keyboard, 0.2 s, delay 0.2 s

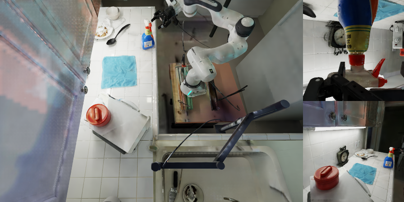R 24 774 935, -79 30 -54, 56 0 -83, 88. Camera 990, 0 93 37, 100 0 0

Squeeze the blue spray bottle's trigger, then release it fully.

esc
